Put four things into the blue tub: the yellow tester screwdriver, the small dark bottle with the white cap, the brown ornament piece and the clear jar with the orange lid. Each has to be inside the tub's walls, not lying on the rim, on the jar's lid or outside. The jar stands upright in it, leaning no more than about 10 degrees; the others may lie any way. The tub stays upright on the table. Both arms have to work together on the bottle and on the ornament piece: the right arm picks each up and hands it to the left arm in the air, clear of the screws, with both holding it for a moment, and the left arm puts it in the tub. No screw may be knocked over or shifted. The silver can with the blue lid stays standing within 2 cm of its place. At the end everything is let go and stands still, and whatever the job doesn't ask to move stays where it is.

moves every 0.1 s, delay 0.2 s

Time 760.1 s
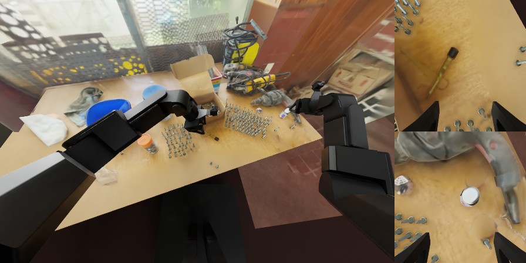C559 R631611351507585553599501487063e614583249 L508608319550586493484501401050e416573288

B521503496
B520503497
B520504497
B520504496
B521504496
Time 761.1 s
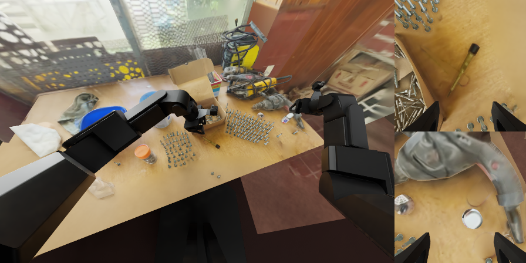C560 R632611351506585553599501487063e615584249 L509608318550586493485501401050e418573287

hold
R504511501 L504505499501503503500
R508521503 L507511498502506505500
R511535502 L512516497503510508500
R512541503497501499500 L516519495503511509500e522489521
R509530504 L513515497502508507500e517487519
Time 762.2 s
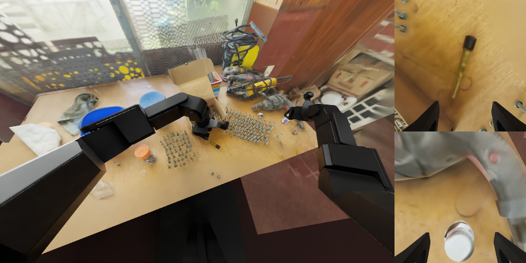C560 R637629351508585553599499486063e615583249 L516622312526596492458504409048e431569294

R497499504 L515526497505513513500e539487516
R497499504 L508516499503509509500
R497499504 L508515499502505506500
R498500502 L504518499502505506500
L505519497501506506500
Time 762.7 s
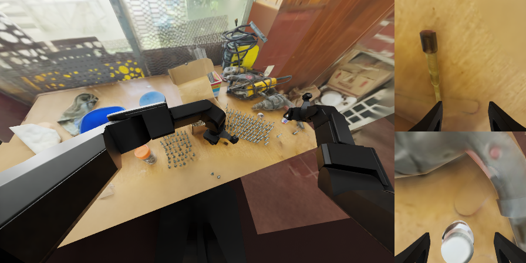C560 R637629352508585553599499486063e614583250 L522631311509600496442502419044e447567300

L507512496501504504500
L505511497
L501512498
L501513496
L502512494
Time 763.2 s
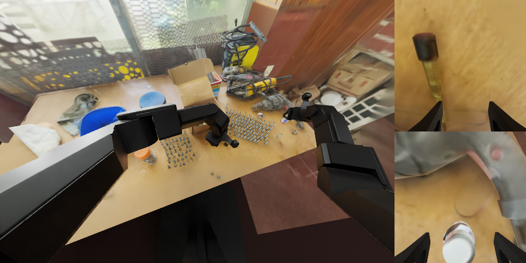C560 R637630352508585553599500486063e614583251 L523637312503600499438501422044e452567300

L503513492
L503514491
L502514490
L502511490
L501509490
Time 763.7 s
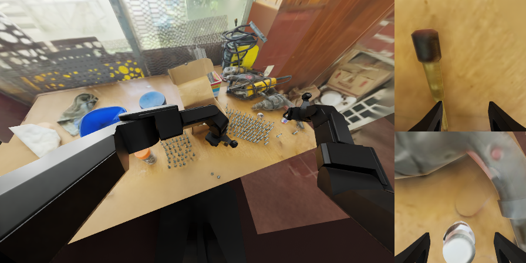C560 R637630352508585553599500487063e614583251 L524639313503600499438502422044e453567300

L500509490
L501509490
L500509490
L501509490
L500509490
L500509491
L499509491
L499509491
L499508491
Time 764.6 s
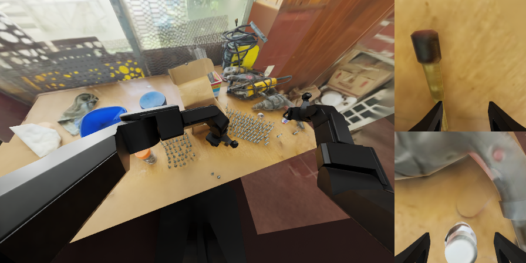C560 R637630352508585553599500487063e614583251 L524639313503600500438502422044e454567300

L499508491
L499509491
L502493496497499499500
L506478501497498498500
L517483505498497496500
L525491510499497495500
L527494510500498496500
L521495511500498498500
L510495512
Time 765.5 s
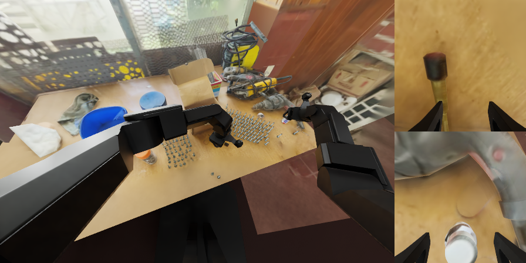C560 R637630352508585553599500487063e614583251 L532638310507599493440499420044e457567300

L504498513
L502500512
L502501510
L502501507
L502501506
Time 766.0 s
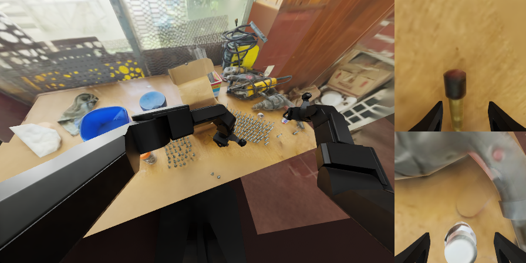C560 R637630352508585553599500487063e614583251 L534640312508599493442499419044e462567300

L502502505
L502502504
L502500503
L501499503
L501499502
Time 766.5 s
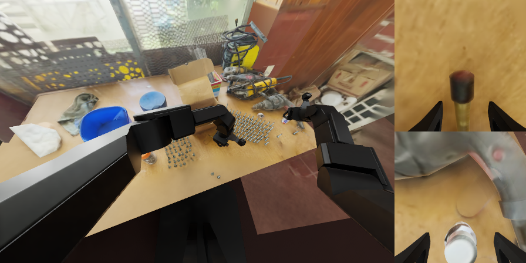C560 R637630352508585553599500487063e614583251 L534642313508599493441499419044e463567300

L501499503
L501499503
L501499502
L501499502
L501499502
L501499502
L501499502
L501499502
L501499502
L501499502
R500500500500500500460 L501499502500500500460
R500500500500500500460 L501499502500500500460
R500500500500500500460 L499499502501500500471
R500500500500500500471 L498499503501500500484
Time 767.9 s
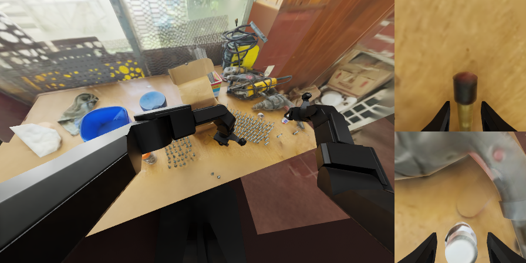C560 R637630352508585553599500487029e614583251 L535642313509599493442500419017e464567300

R500500500500500500474 L498499501500500500484
R500500500500500500475 L499499501500500500484
R500500500500500500475
R500491500 L501487498
R500482500 L501476495
R501469501 L501459493
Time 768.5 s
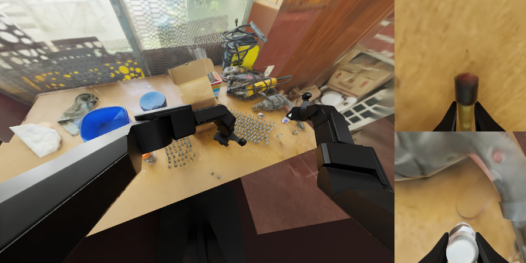C560 R637629352507585552599499487026e614583251 L535641313508599493442499419017e463567300

R501458503503500500490 L499446493
R505451503504501500490 L486441499503494496490
R508450503504501499490 L475442502504488495490e451476513
R507459504505501499490 L467456502502488495490e448473511
R505468505505501500490 L465465505504493498490
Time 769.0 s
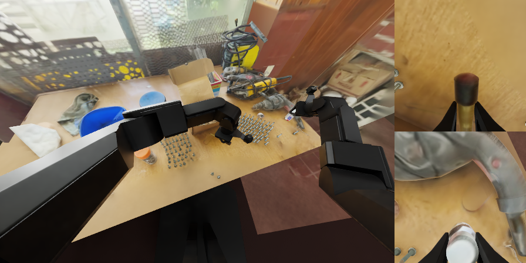C560 R635617350507587549599499487026e615582250 L531620308510599492452498412017e452564302

R504475503503501500490 L471472499501492498490
R504481503 L483481497501495497490
R505483504504501500490 L480485501501494497490e472477504
R505488502503501500490 L472487502500491497490e466472503
R505490501 L456485507503492501490
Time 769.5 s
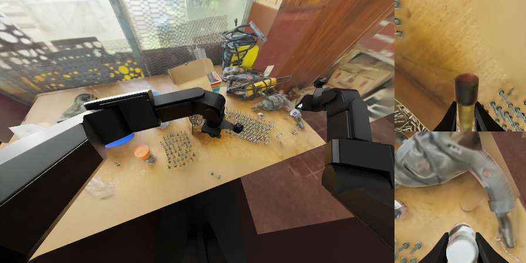C560 R635610352507586550599499488026e616581251 L519610308515599495465500406017e433556303

R505490501 L471489504501493499490
R505490501e507494498 L477493499500494497490e474482496
R504492501e507494498 L474494501500492497490e470478495
R503497500 L456495505502492501490
R497502500 L470495505501494500490
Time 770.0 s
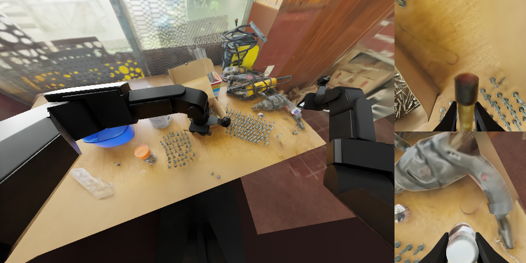C560 R637607352507585552599500486026e617580250 L503607309515599499478502403017e419548301

R496503501 L475496501500494498490
R497502501 L473496501501492497490e473486487
L460497502501489498490e464482481
L468498502501494501490
L475495503501494499490
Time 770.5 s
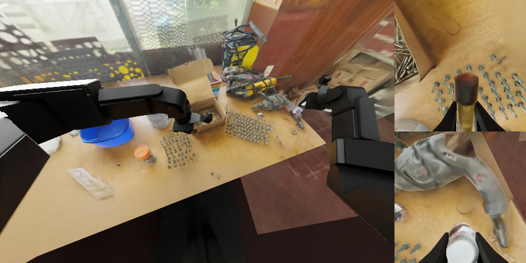C560 R637607352508585552599499486026e618579250 L489606311518598501491503400017e406542296

L473494504501493498490
Re504496498 L460495505501490499490
Re505496498 L470497505501492499490
R502501498 L475496504501493498490
R503499498 L472497503501492498490
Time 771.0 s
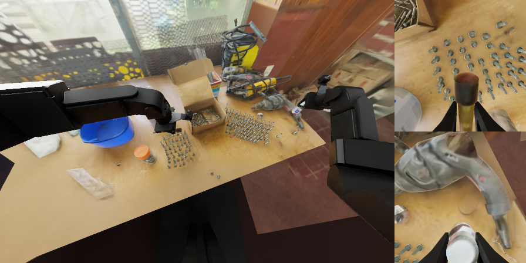C560 R635607352507585552599500487026e618579250 L470606312517599504506503400017e392537286

R502500499 L461498504500489499490
R502500499 L471500502500492499490
R501501499 L474500504500492498490
L471500505500491498490
L459500507500488499490
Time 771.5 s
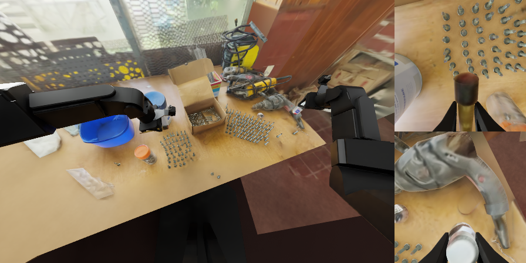C560 R636607352508585552599499486026e619578250 L459605313519598508517504402017e383533276

L469500506500491499490
L471500506500491499490
L469500507500490498490
Re504496498 L459500508499488499490
Re505496498 L467501507499490500490
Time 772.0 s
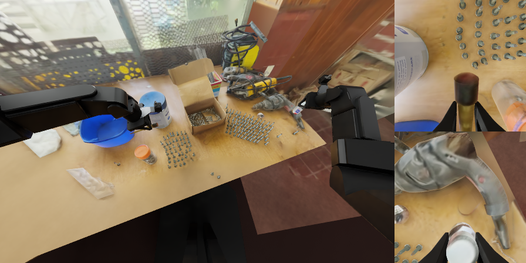C560 R636607352508585552599500486026e619578250 L445605316520597511530504405017e377530268

R502500498 L471501508500491499490e492500484
L469500508500491498490
L458500510500487499490
L466500509500490500490
R500502499 L470500509500491499490
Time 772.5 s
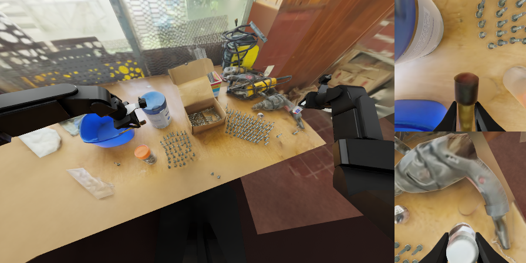C560 R636606352507585552599500486026e620577250 L432606319520597513542503410017e374528262

R500502499 L469500510500490498490
R500502499 L458499513501488499490
L467499509500491500490
L469499510500490499490
L469499512501490498490
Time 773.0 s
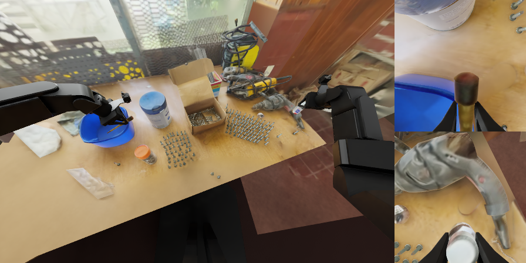C560 R636607352507585552599500486026e620577250 L415606324519597516556503417017e371525257

L458498515501488499490
L467498510500490500490
L469497511501491500490
L473496511501492498490
Re504496498 L470496512501491499490e499504496
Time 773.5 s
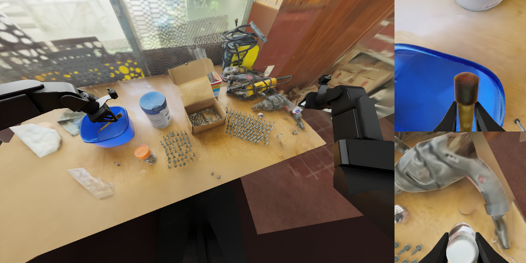C560 R636607352508585552599500486026e621577250 L403607328519597518566501425017e371524255

Re504496498 L474496511502492500490e499504496
L482498508502494499490
L486501504500495499490
L487502503499496499490
L490501502500497499490
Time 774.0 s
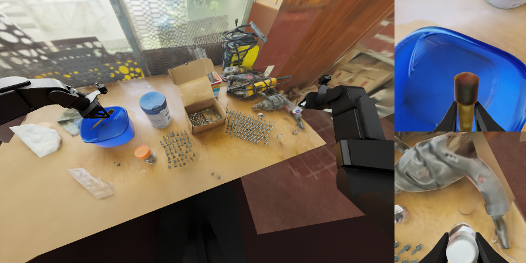C560 R636607352507585552599500486026e621576249 L393605332517596521573502432017e370525254

L491500503500496499490
L492500503500497499490
L491500504500497499490
L492499505
L497499505
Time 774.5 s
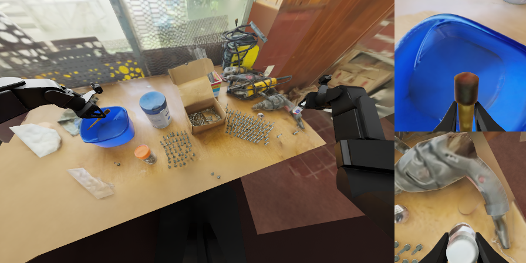C560 R636607352507585552599500486026e621576249 L388606332517596521576501435017e370525254

L502498505
L504498504
L504498504
L504498504
L504497504
L503497504
L501499502
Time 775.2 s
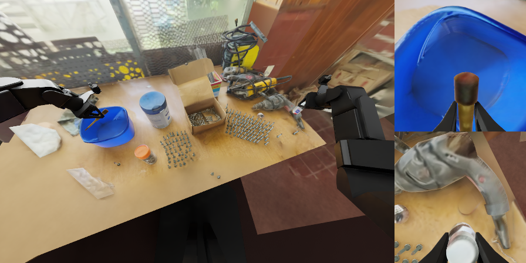C560 R636607352507585552599500486026e621576249 L387606333517596521577501436017e371525255

hold
hold
L502511501
L504523500501499500490
L504537497
L503544492
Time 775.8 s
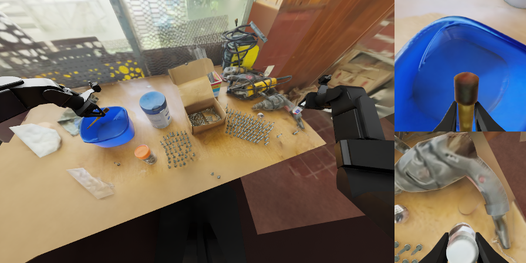C560 R636607352507585552599500486026e621576249 L388607335518595525577502437017e371527256

L500540494
L499542492497500501490
L497543492497500501490
L496541491497499502490
R489497495500499503490 L496536492497499502490
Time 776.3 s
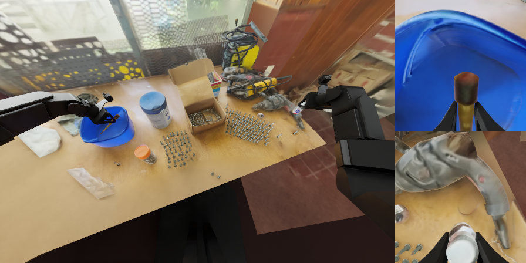C560 R636607352507585552599500486026e621576249 L390622336519595525577501436017e374533261

R478494491500498505490 L496533492
R470491488501497507490 L495523493498500502516
R466489488502498509490 L495514491497501502516
R467487489502498508490e499506487 L495506492498501501514
R467487488502497508490e502502487 L495497494e496500493
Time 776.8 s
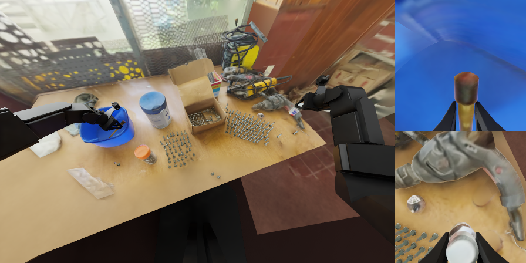C560 R626605347499586551599508489026e620579246 L390634335519595524578501437029e378540265

R468489486501496506490 L497489494
R467489485501497506490 L498482496
R477491491501498505490 L497486495
R475490492502498506490e506496493 L499478496501501500500
R474489490501499507490e510492491 L505468498502502499500
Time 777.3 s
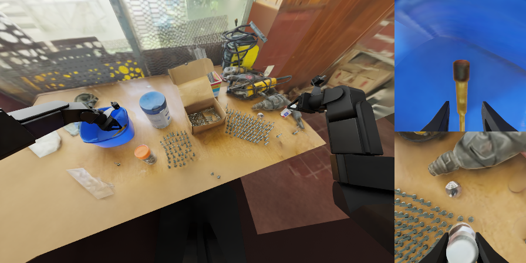C560 R610600342486585551598520494026e620581241 L390631333518596522577500436031e376538263

R468491484499496504490 L507458500504503498500
R477493490500497504490 L504468502503502499500
R474493491501497506490e506495495 L510472499503504498506
R470494489500498508490e508493494 L518471496504505496506
R467494484499496505490 L520462496505506495500
